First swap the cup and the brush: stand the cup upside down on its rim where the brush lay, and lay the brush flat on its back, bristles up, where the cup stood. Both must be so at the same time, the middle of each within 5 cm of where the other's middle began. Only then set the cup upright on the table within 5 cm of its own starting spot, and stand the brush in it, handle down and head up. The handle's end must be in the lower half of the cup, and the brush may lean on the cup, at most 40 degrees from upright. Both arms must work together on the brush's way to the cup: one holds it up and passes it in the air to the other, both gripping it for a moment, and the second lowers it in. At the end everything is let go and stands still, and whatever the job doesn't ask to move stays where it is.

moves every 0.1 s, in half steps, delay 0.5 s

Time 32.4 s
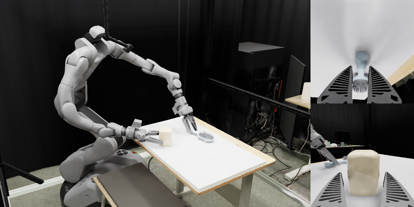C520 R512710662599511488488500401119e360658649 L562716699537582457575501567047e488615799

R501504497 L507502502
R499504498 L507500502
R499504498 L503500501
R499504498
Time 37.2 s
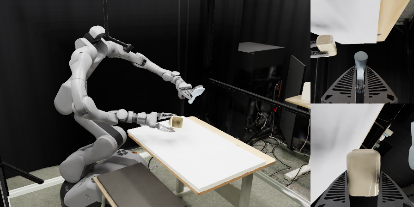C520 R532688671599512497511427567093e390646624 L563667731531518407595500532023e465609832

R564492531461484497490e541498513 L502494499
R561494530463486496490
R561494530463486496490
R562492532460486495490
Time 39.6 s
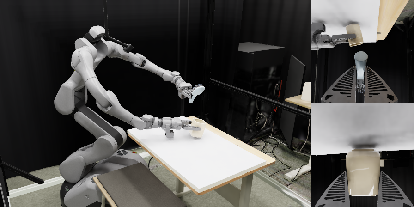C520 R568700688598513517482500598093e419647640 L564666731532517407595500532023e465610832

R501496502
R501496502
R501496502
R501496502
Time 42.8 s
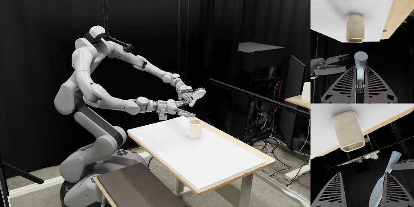C520 R556668687594518531477465591119e408630614 L562667713532518407595500533023e467614829

R520430510532492512500 L499496496
R539444520527494510500e534500512 L499498496
R536464517517496505500e531508515 L499498496
R529498522508498504500 L499498496
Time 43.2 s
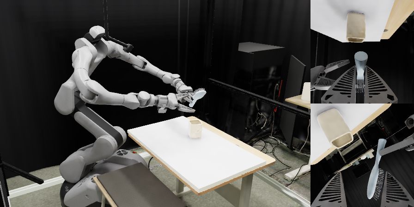C520 R556658687590519539476447581119e407624610 L562666712532518407595500532023e467614828

R531510521
R532504521
R529502515
R522504514
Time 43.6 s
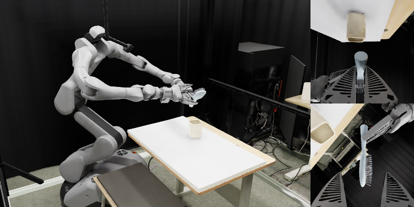C520 R561644689587517547477429567119e411621609 L562666711532517407595500532023e467614828

R517504511
R513506508
R512506504
R510504505
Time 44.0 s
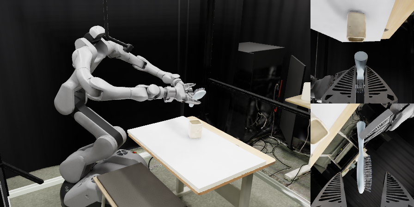C520 R566645693586517547478428566119e415622612 L562666711532517407595500532023e467614828

R506502504
R506502504
R508504504
R508504506
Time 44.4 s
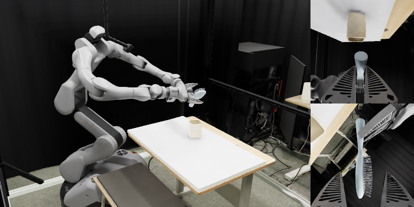C520 R569646694586517547478428566119e419623614 L562666711532517407595500532023e467614828

R506502504
hold
hold
hold
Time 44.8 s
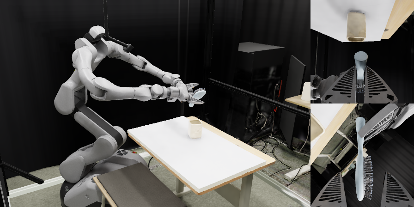C520 R571646695587517547478428566119e420623615 L562666711532517407595500532023e467614828

R500502500502500499460
R500502500500500500460
R499502498500500500460
R500502500500500500460
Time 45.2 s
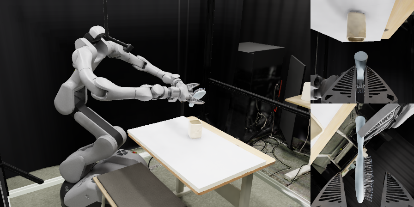C520 R572646696586517547478428566119e421624616 L562666711532517407595500532023e467614828

R500500500500500500460
R499500498500500500460
R499500498500500500460
R500502500500500500460
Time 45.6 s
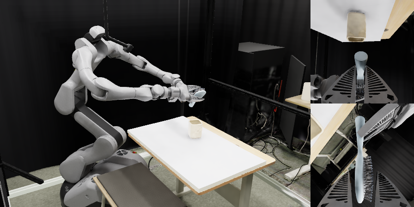C520 R572646696586517547478428566071e421624616 L562666711532517407595500532023e467614828

hold
hold
hold
hold
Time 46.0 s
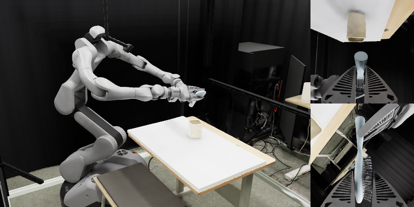C520 R572646696586517548478428566052e421624616 L562666711532517407595500532023e467614828

L500500500500500500540
L500498500500500500540
L500498500500500500540
L501500502500500500516
L501500502500500500507
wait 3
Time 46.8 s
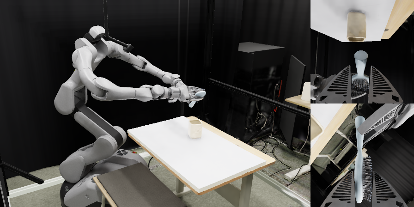C520 R572646696586517547478428566052e421624616 L562666711532517407595500532059e467614828

hold
L493496523
L486492545
R499496498496500499490 L479494560
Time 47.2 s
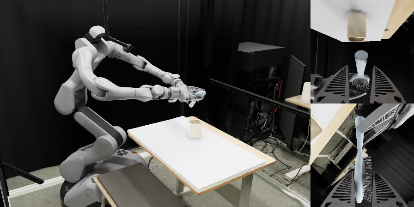C520 R572646696586517548478428566052e421624616 L562666711531517407595500532069e467613829

R499496496490502497490 L475496568
R497494499489502498490 L475496562
R497492499486504496490 L477498563
R499488496481504494490 L481496568
R497488497482502496490 L486498564e474486517
R498486494479504495490 L489500567e474490517
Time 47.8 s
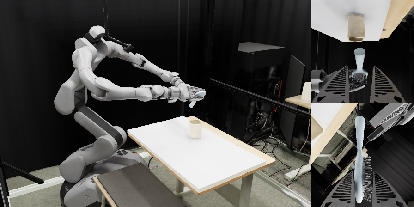C520 R571647695587518546478430568052e421623616 L559663722532517407595499532069e464609833

R496486495475506494490 L481518572502500506500
R495488498478504493490 L485512567
R497484497477504493490 L494502557
R497488492475506494490 L495502548
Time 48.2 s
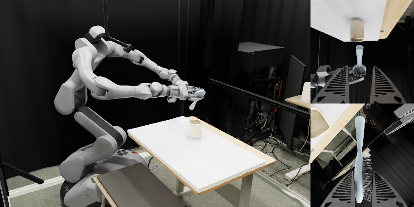C520 R571646695588521543478438575052e421622615 L557660732532516406595499532069e461604837

R497486499478504493490 L497502539e484504508
R497492503488500496490 L499502522e484510508
R496494501484502497490 L489522518
R495494498477504495490 L490516520
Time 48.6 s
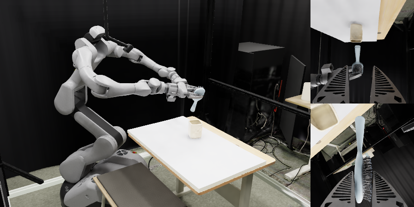C520 R570645694590524536479452585052e422620614 L554660745531517406595500531069e457601839

R494492502477504495490e508500504 L497506522
R496496499475504494490e509502507 L500500517
R495502498470506491490 L500500513e485512505
R494506502480504496490 L501500508e483518506
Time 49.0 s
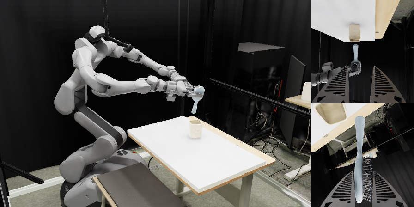C520 R570644692592525529481466592052e423618614 L554659751531517406595499532069e455601840

R495502504486502496490 L493520505
R497502499483502495490 L492516503
R496506501487500498490 L497510503
R499500503490500497490 L498508501
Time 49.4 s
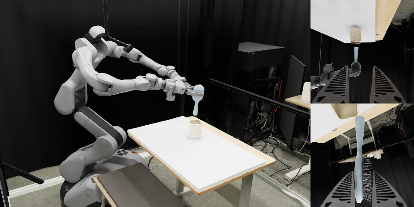C520 R569643691594525521483483597052e425618615 L554658754531517406595499531069e455601840

R498500501490502497490 L498506501
R498504501491502499490 Le489514504
R499500503493500498490 Le487516505
L497506499
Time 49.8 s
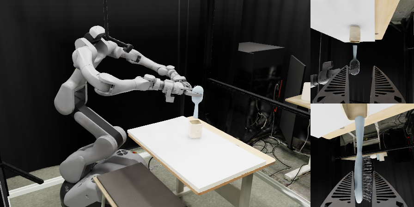C520 R568645691595525516485494599052e426618616 L554659755531517407595500532069e453603841

hold
L503494501
L503496501
hold
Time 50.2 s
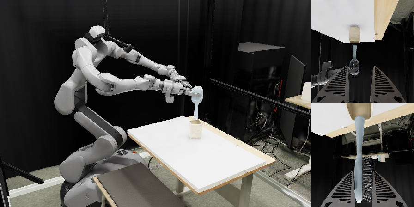C520 R568645691596525513486501599052e427618617 L553659755531517407595500532069e452604841

hold
hold
hold
hold
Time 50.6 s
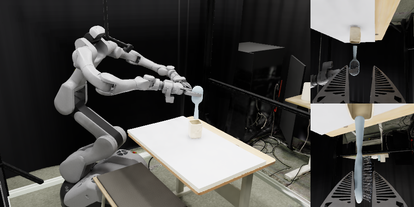C520 R568645691596524513486501599052e427618617 L553659755531517407595500532069e452605841

R501516496503500501490
R500532494507500502490
R501556485511502502490
R502570480513502502490
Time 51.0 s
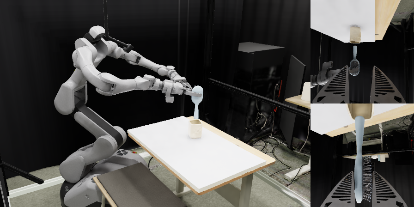C520 R568645691596524513486502599052e427618617 L553659755531517407595500532069e452605841

R500578477517500505490
R501578472521500505490
R502556476516502503490e475534509
R500552477516502503490e476534510
R502548480518502502490
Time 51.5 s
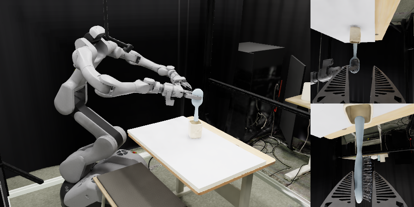C520 R568653689596524515486496599052e424622617 L553659755531517407595500532069e452605841

R500550477517502505490
R503530484511502502490
R503522484509502501490
R502520487509502501490
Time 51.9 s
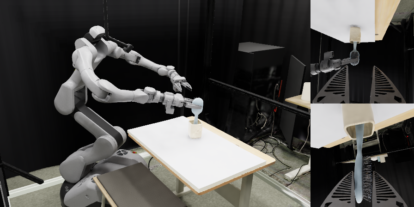C520 R569663686595524518485485598052e420627618 L553659755531517407595500532069e452605841

R502520487509502501490
R503516490508500499490
R503512490506500500490
R502510489
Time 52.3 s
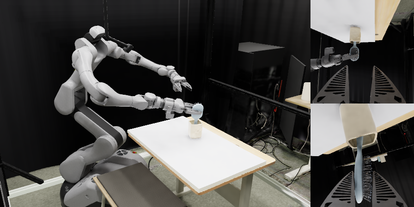C520 R569671684595524520486477596052e418631620 L553659755531517407595500532069e452605841

R503508490504502501490
R503508490506502500490
R504506492506502500490
R503508490
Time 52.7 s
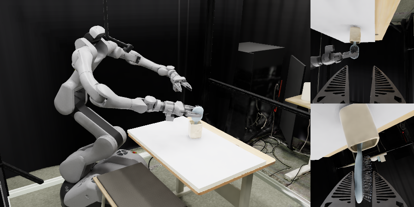C520 R569675682595524521486472595052e416633621 L553659755531517407595500532069e452605841

R502504493
R502500495
R502498495
R502498495
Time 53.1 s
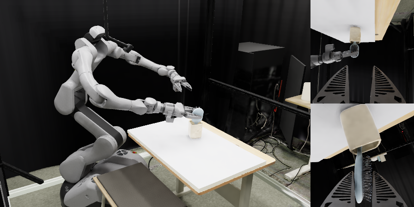C520 R569677681595524522486470594052e416634621 L553659755531517407595500532069e452605841

R502498495
R502498495
hold
hold
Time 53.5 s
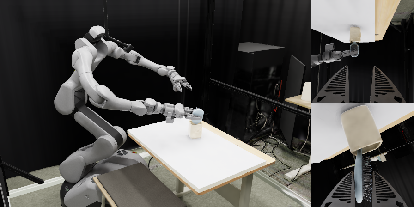C520 R569678681595524521486469594052e416634621 L553659755531517407595500532069e452605841

hold
hold
R500500500500500500540
R500500500500500500540
R500500500500500500540
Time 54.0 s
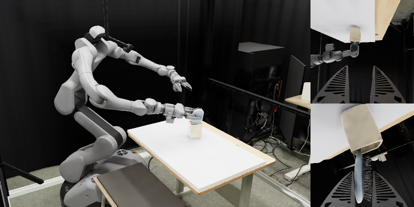C520 R569677680595523521487469594052e416634621 L553659755531517407595500532069e452605841

R500500500500500500528
R500500500500500500519
R500500500500500500509
hold
hold
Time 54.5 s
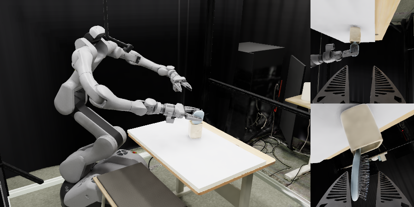C520 R569677680595523521487468594091e416634621 L553659755531517407595500532069e452605841

hold
R482496496
R463492492
R442488486
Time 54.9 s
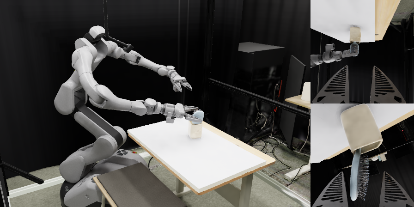C520 R569677680595523521487468594108e414634620 L553659755531517407595500532069e452605841

R429488484
R445492487
R447486487
R440478487
R440478487
R461488490
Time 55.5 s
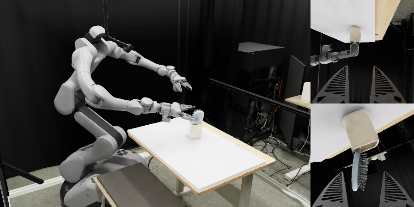C520 R562674679595523521487468594108e410632617 L553659755531517407595500532069e452605841

R456480490
R443470488
R450472490e450482483
R465482491e463488490
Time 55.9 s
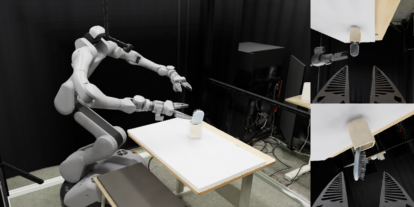C520 R550670676595523521487468594108e400628610 L553659755531517407595500532069e452605841

R478500497
R489506499
R494506502
R495506504
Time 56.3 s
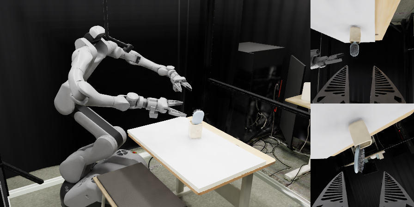C520 R541663674595522521487468594108e393624607 L553659755531517407595500532069e452605841

R495506504
R495506504
R496504501
R498502501
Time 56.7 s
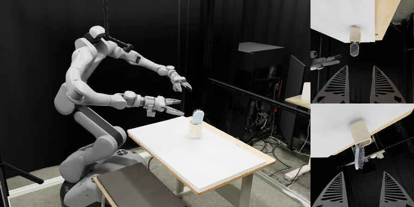C520 R539663673595523521487468594108e390623606 L553659755531517407595500532069e452605841

hold
hold
hold
hold
hold
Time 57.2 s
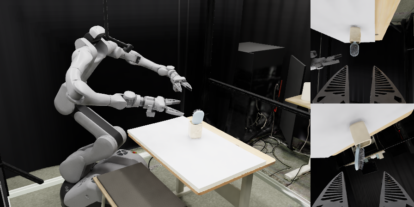C520 R539663673595523521487468594108e390623606 L553659755531517407595500532069e452605841

hold
hold
hold
hold
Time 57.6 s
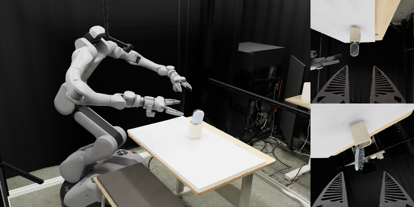C520 R538663673595523521487468594108e390623606 L553659755531517407595500532069e452605841

hold
hold
hold
hold
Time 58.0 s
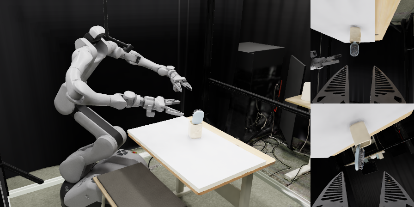C520 R538663673595523521487468594108e390623606 L553659755531517407595500532069e452605841

done
